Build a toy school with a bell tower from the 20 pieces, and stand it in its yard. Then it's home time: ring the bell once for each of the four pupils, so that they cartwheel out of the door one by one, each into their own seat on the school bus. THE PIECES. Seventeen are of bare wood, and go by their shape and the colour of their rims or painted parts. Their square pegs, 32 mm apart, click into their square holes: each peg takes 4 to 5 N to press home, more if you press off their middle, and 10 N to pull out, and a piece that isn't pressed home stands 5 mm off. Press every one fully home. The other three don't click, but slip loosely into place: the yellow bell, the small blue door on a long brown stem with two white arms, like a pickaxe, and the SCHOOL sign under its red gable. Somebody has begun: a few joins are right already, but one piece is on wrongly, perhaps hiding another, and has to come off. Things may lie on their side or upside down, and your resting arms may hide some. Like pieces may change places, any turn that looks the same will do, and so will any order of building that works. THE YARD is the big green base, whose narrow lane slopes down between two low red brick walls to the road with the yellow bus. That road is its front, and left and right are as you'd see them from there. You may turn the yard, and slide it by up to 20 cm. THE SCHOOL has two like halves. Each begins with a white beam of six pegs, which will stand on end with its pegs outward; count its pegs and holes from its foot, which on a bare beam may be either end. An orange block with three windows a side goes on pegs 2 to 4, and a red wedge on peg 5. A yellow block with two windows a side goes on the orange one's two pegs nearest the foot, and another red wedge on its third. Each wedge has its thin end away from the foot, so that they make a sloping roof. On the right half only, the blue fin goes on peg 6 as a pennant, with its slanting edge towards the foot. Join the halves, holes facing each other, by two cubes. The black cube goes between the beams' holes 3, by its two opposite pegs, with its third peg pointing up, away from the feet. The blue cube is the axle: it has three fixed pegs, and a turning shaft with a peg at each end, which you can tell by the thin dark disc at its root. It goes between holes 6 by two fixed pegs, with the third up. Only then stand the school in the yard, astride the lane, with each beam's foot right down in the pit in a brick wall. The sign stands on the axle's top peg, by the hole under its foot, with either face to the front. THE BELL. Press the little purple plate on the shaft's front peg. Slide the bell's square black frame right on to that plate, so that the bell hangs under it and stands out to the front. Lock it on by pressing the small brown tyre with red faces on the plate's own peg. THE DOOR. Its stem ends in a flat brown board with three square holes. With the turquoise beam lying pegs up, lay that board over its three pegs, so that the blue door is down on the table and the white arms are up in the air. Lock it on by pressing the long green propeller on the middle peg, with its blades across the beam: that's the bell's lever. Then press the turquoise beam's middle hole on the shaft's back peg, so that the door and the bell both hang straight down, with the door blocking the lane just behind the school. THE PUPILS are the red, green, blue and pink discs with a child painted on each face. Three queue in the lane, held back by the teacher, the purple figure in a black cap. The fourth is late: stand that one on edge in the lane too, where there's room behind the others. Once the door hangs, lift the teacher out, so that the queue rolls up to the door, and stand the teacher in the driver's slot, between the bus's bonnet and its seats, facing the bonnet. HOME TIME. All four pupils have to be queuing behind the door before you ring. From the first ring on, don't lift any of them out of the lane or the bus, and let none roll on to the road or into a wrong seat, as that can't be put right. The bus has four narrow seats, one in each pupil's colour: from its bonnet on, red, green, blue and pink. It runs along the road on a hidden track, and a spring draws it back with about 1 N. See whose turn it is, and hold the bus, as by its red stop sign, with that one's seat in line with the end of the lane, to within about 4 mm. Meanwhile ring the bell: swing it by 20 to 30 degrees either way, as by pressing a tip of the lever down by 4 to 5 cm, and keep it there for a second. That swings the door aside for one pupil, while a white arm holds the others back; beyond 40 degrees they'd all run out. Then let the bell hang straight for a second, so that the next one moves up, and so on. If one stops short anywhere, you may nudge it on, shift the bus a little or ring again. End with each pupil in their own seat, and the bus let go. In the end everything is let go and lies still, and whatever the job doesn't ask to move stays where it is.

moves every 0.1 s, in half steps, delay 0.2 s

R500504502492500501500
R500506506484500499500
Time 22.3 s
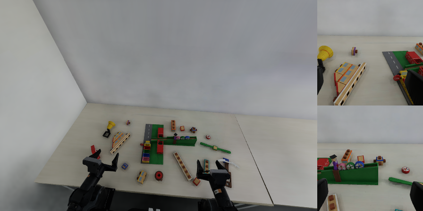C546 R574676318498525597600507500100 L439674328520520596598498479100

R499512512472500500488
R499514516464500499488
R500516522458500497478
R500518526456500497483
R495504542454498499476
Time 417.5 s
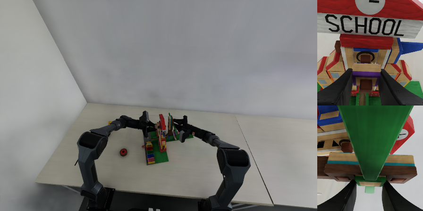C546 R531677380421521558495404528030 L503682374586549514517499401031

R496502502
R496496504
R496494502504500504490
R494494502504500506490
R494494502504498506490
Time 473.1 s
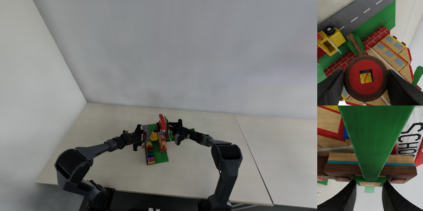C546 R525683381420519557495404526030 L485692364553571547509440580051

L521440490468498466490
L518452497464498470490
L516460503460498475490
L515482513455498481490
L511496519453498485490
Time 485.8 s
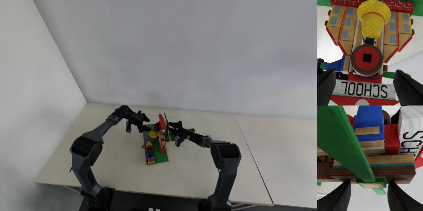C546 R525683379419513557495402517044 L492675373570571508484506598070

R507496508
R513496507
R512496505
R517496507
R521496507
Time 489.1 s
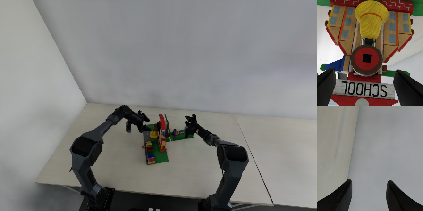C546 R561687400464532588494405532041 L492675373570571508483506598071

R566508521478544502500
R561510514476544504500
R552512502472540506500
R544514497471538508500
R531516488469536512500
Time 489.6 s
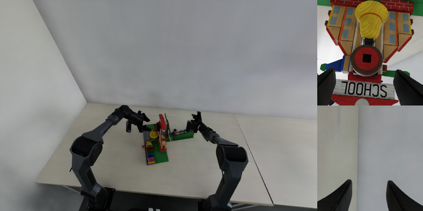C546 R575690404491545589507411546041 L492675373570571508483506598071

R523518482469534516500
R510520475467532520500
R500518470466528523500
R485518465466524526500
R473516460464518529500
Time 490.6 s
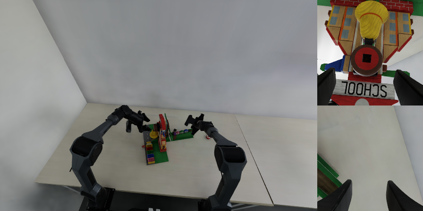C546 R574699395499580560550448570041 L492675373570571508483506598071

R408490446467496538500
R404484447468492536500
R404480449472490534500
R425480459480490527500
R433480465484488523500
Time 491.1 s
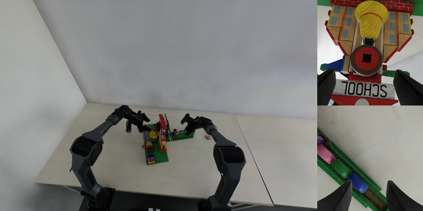C546 R559698386479588542561479576041 L492675373570571508483506598071

R438478468485488521500
R442478468485488519500
R448482472487488517500
R456488475491490513500
R465498480493490511500
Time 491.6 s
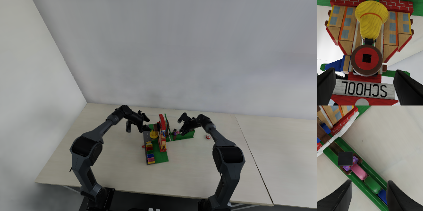C546 R549695382465588533561494579041 L492675373570571508483506598071

R469506486494492506500
R471510488494492504500
R471512488494492504500
R471512490496492504500
R471510492496492506500
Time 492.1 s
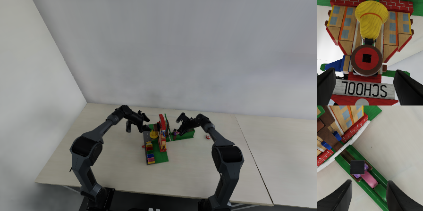C546 R546696381462587530560498580041 L492675373570571508483506598071

R475506492496494504500
R481504491498494502500
R485500493498494502500
R487498493
R487498493
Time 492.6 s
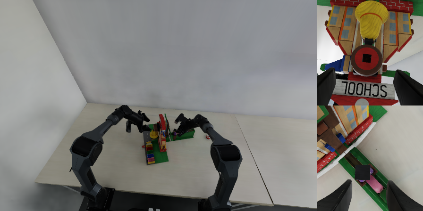C546 R544697381460587529559500581041 L492675373570571508483506598071

R485498493
R487498493
R491500493
R496500494
R498500496
hold
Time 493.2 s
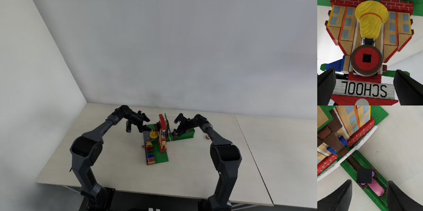C546 R542697381459587529558500582041 L492675373570571508483506598071

hold
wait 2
R494508498
R486516499500498498500
R484522501
R486526503
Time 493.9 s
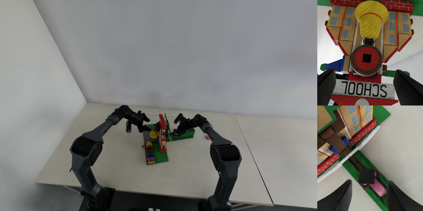C546 R541697380458587527556501583041 L492675373570571508483506598071

R496520506
R499516510
R499516510
R497518510
R497518510
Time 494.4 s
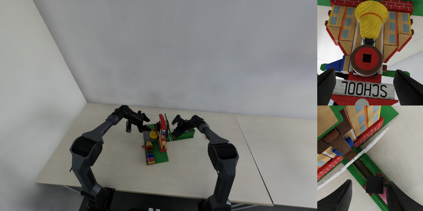C546 R539701380458587525555502583041 L492675373570571508483506598071

R495518510
R497514510
R501510508504502500487
R503506508504502500487
R505502508504502500494
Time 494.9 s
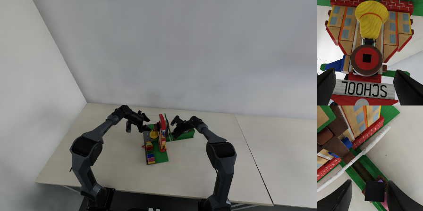C546 R537704381458587525555502583034 L492675373570571508483506598071

R504504506
R504504504
R504504504
R504504502502502498494
R502504502500502500494
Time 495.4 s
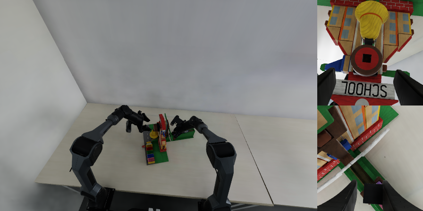C546 R537704381458587527555501583028 L492675373570571508483506598071

hold
hold
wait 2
R500500500500500500494
R500500500500500500494
hold
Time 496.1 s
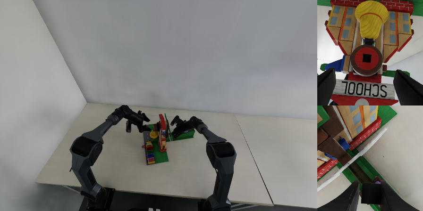C546 R537704382459587528556500583021 L492675373570571508483506598071

hold
hold
hold
R500500498498500500481
R500500498500500500481
R500500498500500500482
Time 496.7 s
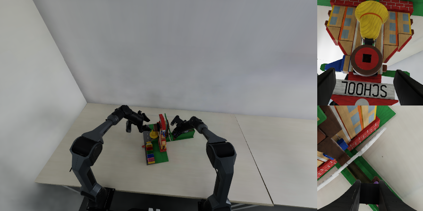C546 R538704382459587528556500583019 L492675373570571508483506598071

R500500500500500500482
R500500498500500500482
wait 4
R500476498 L503514486498508502500
R500452498 L504526470500514502500
R499424492 L505542452500522504491
R497398484504498502490 L506550441500528504491
R495392480506498502490 L508548441500528502500
R496406472510496501490 L508546437502528500487
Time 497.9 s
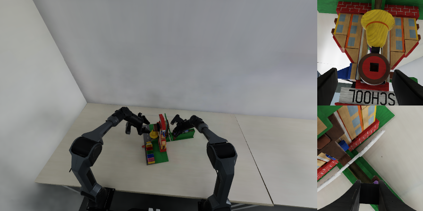C546 R537697381459587528556500583019 L492680368569572501492506600062

R500414466514496501490 L505546433502528500487
R499416458516496501490 L505548431502530500495
R498440468512496499490 L505534452502520500500
R497444462512496499490 L502532450502520500487
R499444454514494499490 L500536444504522498487
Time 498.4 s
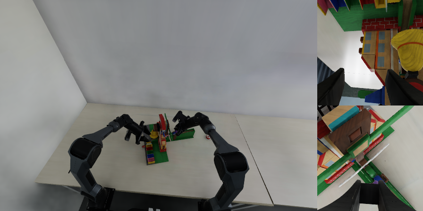C546 R537680373456584532555496584019 L492689355568573488512505599050

R500434446516494499490 L499542434504526498494
R499448462514496499490 L500534450504520498500
R493454456514492499490 L498532450504520498492
R488456445516490499490 L496534442504522498492
R483452435518486499490 L495540432504524498500
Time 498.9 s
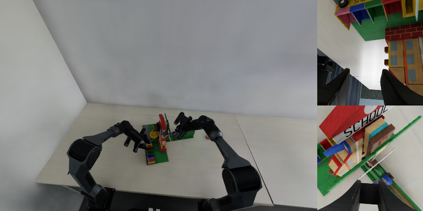C546 R536670364455581537553491584019 L491695344566572479526504596033

R489460455516490501490 L496530448502518498500
R483466455516486501490 L494526450502518498500
R474472446516482501490 L492528446504518498500
R465470434518478501490 L491532436504522496500
R473474454516484501490 L495526452502516498500
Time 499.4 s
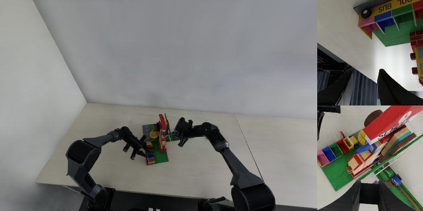C546 R532664350451578538544484588019 L490700333563571470541503591030

R471478456516482503490 L495520460502512498500
R466482450518478503490 L493518464502512498500
R462484441520474503490 L491520461502512498500
R457486437520470503490 L494516470502508498500
R455490437518468503490 L499510482
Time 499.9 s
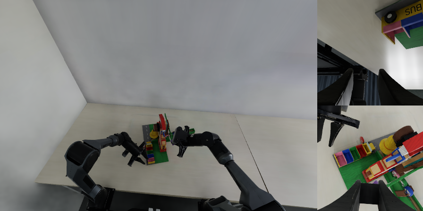C546 R525663336444575535529478593019 L488704324561570464550501587030

R460494445516472503490 L499506492
R460500445516470503490 L500506494
R458506443514470503490 L500506494
R462506449514472503490 L500506494
R461520457508472499490 L500504496
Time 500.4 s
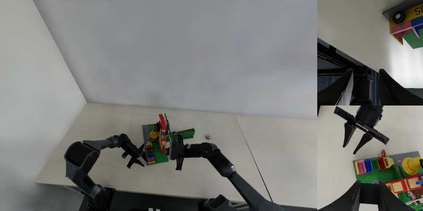C546 R517665321436573526506472596019 L488705322561570463551500586030

R457532463504472496490
R458538469502474496490
R461554489493480492490
R462564507489486489490
R461572517485490485490
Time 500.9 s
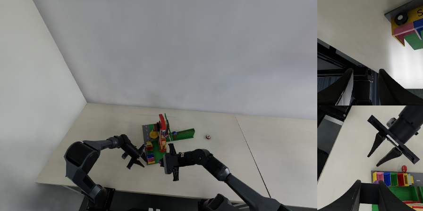C546 R509673311434575511486473595019 L488705322561570463551500586030

R471546518491494491490
R473544522493496490490
R474552526491496491490
R470568528487498487490
R476548526491498493490
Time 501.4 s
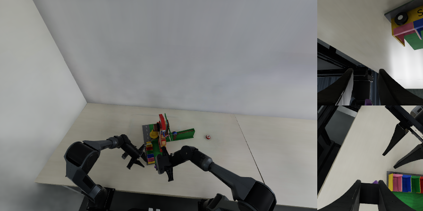C546 R504687312443582498478487597019 L488705322561570463551500586030

R477546522493498492490
R479548518496498494490
R481550515496498494490
R483544515498500494490
R483530515500500498490
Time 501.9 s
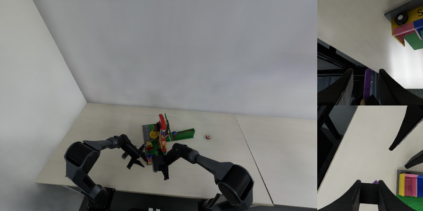C546 R501700313450586488476499597019 L488705322561570463551500586030

R485522513
R487518513504500502490
R489518511
R492518507
R492518505502500500490
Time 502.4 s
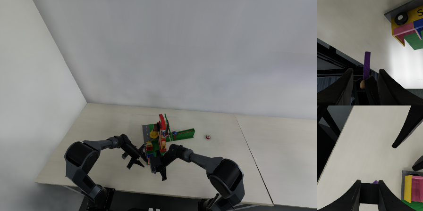C546 R500706314451586487476501597019 L488705322561570463551500586030

R494518504
R494518504
R494514504
R494508506
R496504506
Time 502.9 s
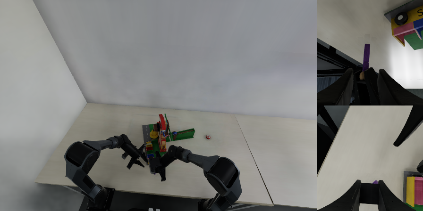C546 R499709314451586487476501597019 L488705322561570463551500586030

R497502508
R497502508
R497502508
R496500506
R496500504
R498498504
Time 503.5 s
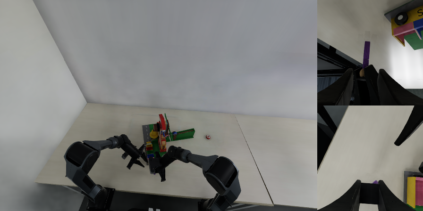C546 R499710314451586488476501597019 L488705322561570463551500586030

R498498504
R498498502
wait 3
R500506502
R500512502498498500490
R500510500
R500512500
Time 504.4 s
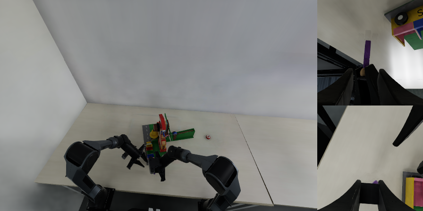C546 R499711314451586488476500597019 L488705322561570463551500586030

R502512500496498500490
R502510500
R502508500
R502506500
R502508500
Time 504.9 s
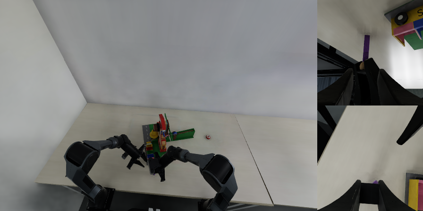C546 R498713314451586486474501597018 L488705322561570463551500586030

R504510502
R504508502
R504504502
R506504502
R506502502
